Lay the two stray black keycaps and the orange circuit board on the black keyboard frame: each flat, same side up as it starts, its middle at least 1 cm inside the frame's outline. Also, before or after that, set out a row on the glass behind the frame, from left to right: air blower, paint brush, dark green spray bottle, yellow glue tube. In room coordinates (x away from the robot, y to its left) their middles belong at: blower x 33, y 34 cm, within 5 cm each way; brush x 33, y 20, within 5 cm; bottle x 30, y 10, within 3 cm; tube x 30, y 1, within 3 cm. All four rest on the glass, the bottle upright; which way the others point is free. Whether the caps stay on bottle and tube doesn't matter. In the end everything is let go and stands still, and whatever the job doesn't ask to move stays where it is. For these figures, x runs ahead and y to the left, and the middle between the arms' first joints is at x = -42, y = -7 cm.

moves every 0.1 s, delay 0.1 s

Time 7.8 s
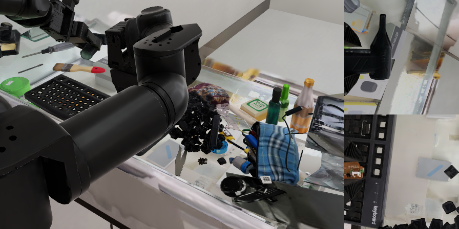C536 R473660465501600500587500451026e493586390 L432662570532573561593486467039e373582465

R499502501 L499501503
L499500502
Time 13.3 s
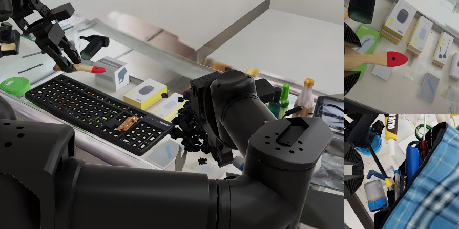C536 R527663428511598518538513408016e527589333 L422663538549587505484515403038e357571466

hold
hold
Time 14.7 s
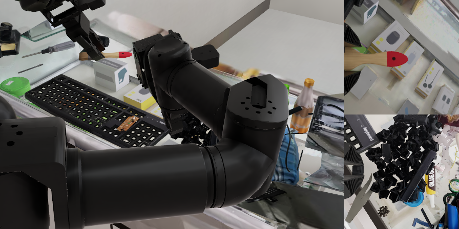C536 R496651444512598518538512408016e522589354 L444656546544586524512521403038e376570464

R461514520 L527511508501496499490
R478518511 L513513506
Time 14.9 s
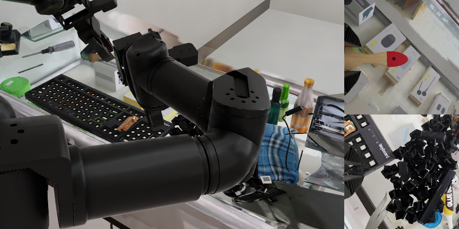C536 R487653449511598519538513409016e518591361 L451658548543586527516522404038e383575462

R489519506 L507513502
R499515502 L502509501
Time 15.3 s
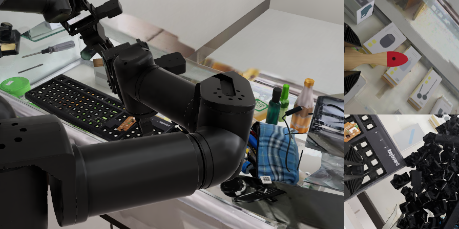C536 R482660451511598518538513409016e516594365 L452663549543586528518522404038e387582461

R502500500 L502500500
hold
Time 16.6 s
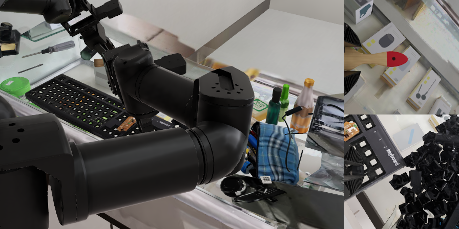C536 R482660451511598518538513408020e516592366 L453663549543586528518522404041e387582461

R500485499500500500505 L498490499
R514477499501490500500 L500484494
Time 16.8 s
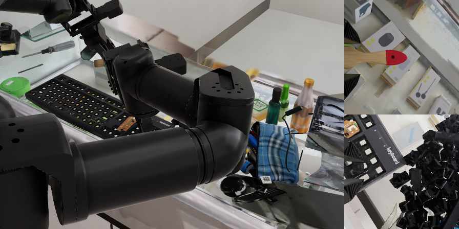C536 R482659450511598517538512408027e516591365 L453662548543586528518522404048e386581461

R528474498502481500500 L503481488499500500500
R541478499504476500500 L515481474497500498500
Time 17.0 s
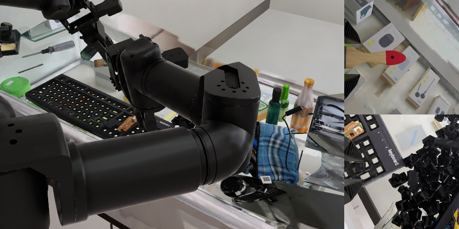C536 R485655449509598518548512413028e518589362 L453660547543586528518522404048e385576462

R541485499504470500500 L523484466497499497500
R541490498503469499500 L530489458495499497500
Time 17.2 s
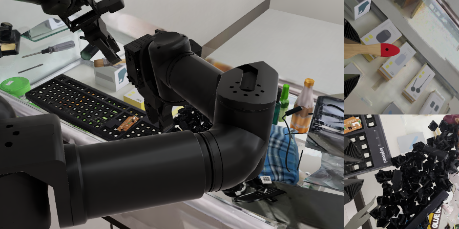C536 R493652448504597522565514425028e521586356 L457656541544586527519520404048e383571461

R541492498503469498500 L532492457494499497500
R539494498503470499500 L534494457494499497500e499495499
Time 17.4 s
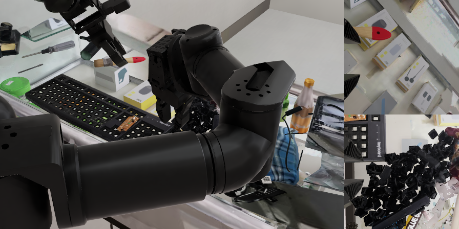C536 R500651448499597525581515443028e522583354 L463655532546586524521516403048e383567461

R538495499503470499500 L534496457494499496500e499500500
R536494500503469499500 L536498456493499495500
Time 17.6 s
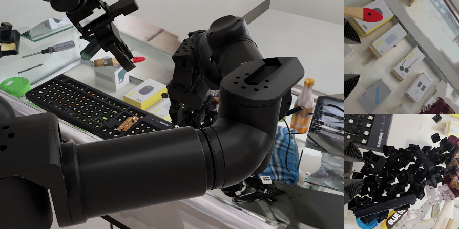C536 R508651446494596526592516464028e521582356 L470653524547585521522512403048e384566460

R535494500503469500500 L534502456494499496500
R536496498502467501500 L534503460495500497500
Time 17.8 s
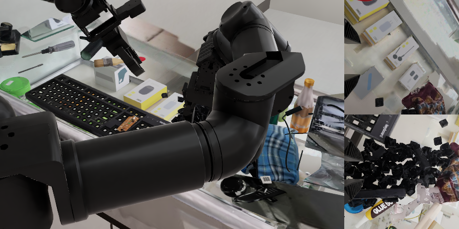C536 R515650447490596527597515483028e520581359 L477653515550585518524506403048e385566460

R545498494501462500500e500473497 L531504463495500498500
R554498491500459498500e501473495 L525504472497500499500
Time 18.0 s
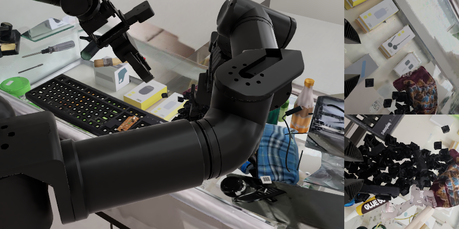C536 R518651448486595528599516495028e519580360 L484654507552584515524502403048e388566459

R561498487500457498500e501479495 L520504479499500499500e508511499
R555499482497462497500e501486496 L513504488e504511501
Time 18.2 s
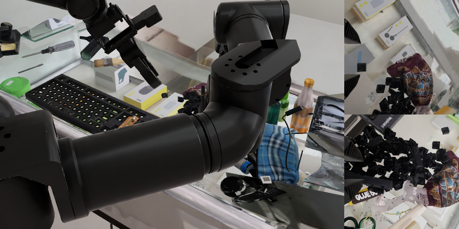C536 R524652450483594530598516507028e519577360 L489655501552584513524501403048e390568458

R545501477494469497500e500492499 L509503492
R530501477493479498500 L503500500
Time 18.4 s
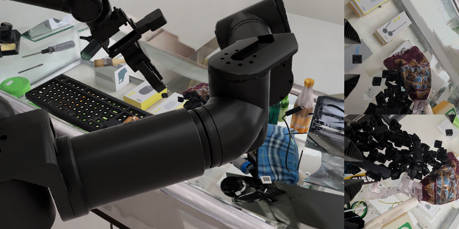C536 R532652449479594528596515524028e520576360 L492656498553584513524500403048e391570458

R514501487496491498500
R503499499 L499499502
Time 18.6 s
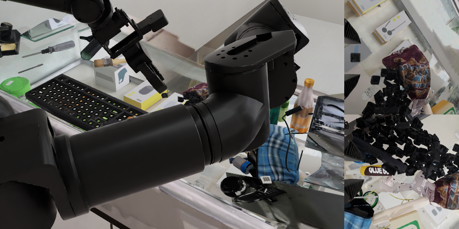C536 R537652444477595520592515535028e520575359 L492656498553584513524500403048e391570458

R499498502
R500498502
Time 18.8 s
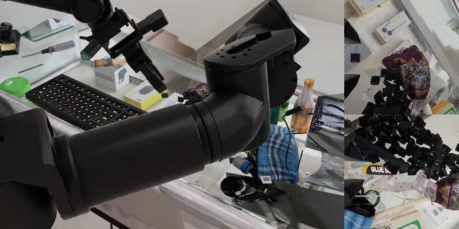C536 R537652444477595520592515536028e520574359 L492656498553584513524500403048e391570458

R500498502
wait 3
R499502501 L499501501500500500486
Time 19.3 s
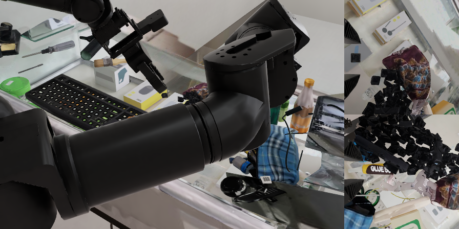C536 R537652445477595520592514536028e520574359 L492656498553584513524500403048e391570458

R498504501 L498503501500500500485
R498507501 L498505500500500500489
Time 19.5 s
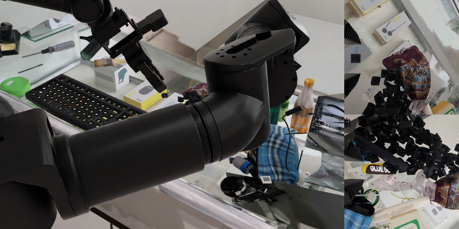C536 R538652445478595521592514536028e519574359 L492656498553584513524500403042e391570458

R497508501500501501500 L497507498
R497508501 L497508497
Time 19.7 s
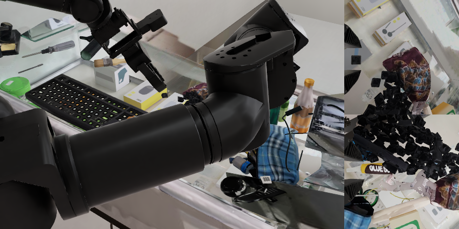C536 R537653445478595521592514536028e519575360 L492656498553584514525500403035e391570458

R498508500 L497507498
R498508500 L499507499e498509503
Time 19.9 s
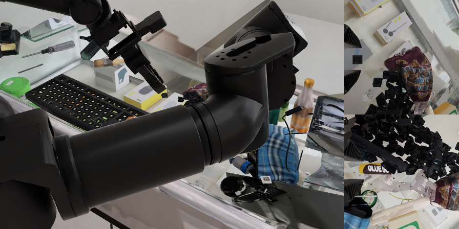C536 R537655446478595521592514536028e519576360 L491657498553584513524500403035e390571458

R498507500 L501507499e499511502
R498507501 L503507498
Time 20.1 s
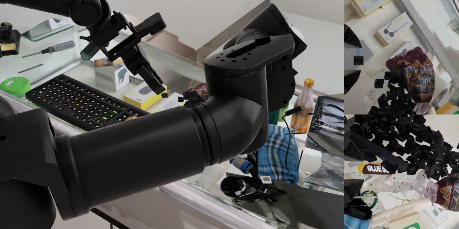C536 R537656446478595521592514535028e519576360 L491659498553584514524501403035e390572459

R498508501 L503506499
R497508501 L504507499
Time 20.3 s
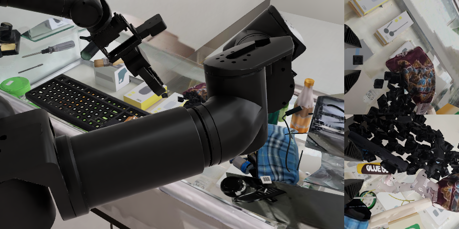C536 R536657446478595521592514535028e519577360 L491660499553584514525500403035e390574459

R497507501 L504507499
R497507501 L503507499
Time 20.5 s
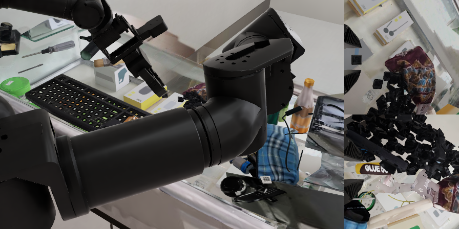C536 R536658446478595521592514535028e519578361 L492661499553584513524500403035e391574459

R498507501 L502506500
R498507501 L503506499
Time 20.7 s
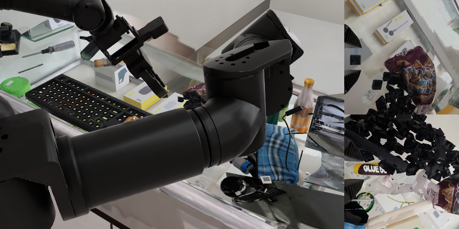C536 R536659446478595521592514535028e519578361 L493662499553584513524500403035e392575458

R498507501 L503507500
R498508501 L503508499
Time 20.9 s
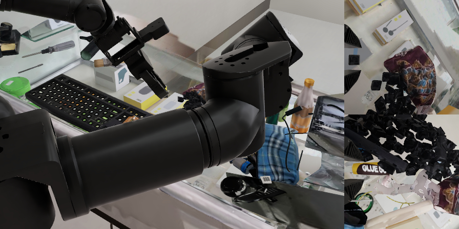C536 R536661447478595521592514535028e519579361 L493662499553584513524500403035e393576458

R498506501 L502506499e501510500
R499503500 L501504499e499508501
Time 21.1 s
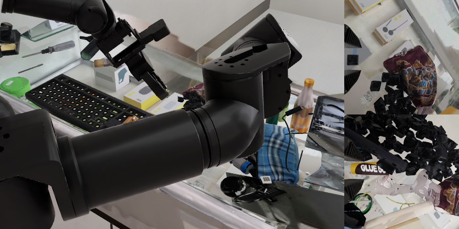C536 R535662447478595521592514535028e519579362 L494663499553584514524501403035e393577458

L501503498
L500502499
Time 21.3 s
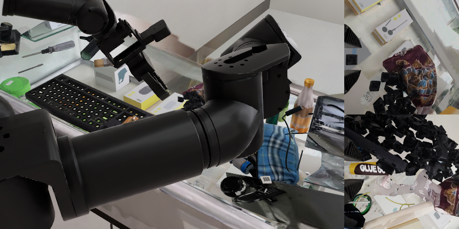C536 R535662447478595521592514535028e519580362 L494664499553584514524500403035e393578458

L499502499
L499502498
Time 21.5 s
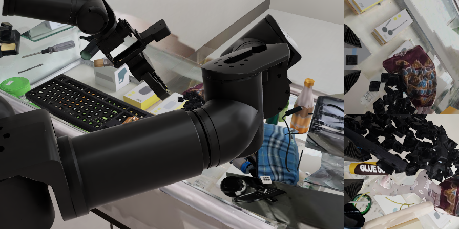C536 R535662447477595521592514535028e519580362 L494664499553584513524500403035e393578458

L500502498
L500502498
L500502499
L500502499
L500502499
R500500500500500500472 L499500499500500500465
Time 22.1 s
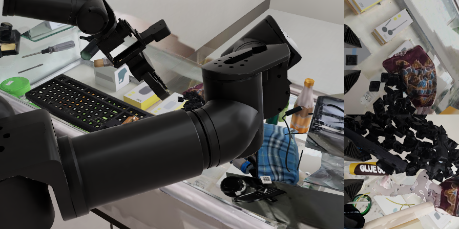C536 R535662447477595521592514535028e519580362 L494664499553584513524500403035e393578458

R500500500500500500472 L499498499500500500465
R500500500500500500481 L498499500500500500475
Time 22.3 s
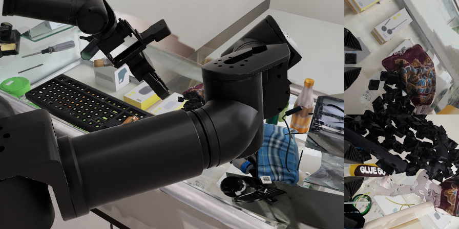C536 R535662447477595521592514535019e519580362 L495663498554583513524500403016e393578458

R500500500499500500482 L498500502500499501485
R500500500499500500482 L498500501500499501485
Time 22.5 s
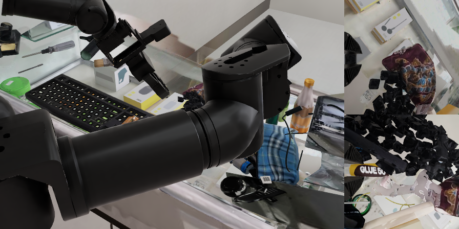C536 R535662447477595521592515535019e519580362 L494663498553584513524500403016e393578458

L499500501500500500485
hold
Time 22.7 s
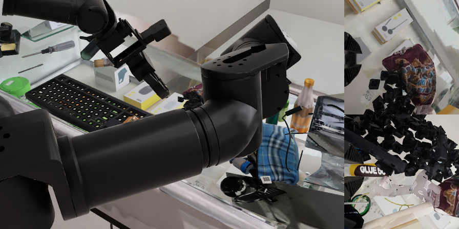C536 R535662447477595521592515535019e518580362 L494663498553584513524500403016e393578458

L499500502
hold
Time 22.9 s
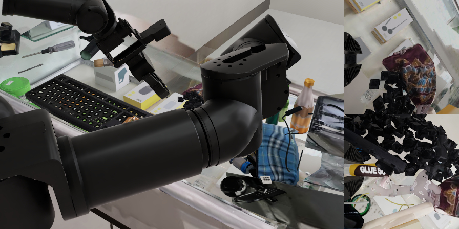C536 R535662447477595521592515535019e518580362 L494663498553584513524500403016e393578458

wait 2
R501499500498503499490 L499496501
R501497500496506499490 L499493501
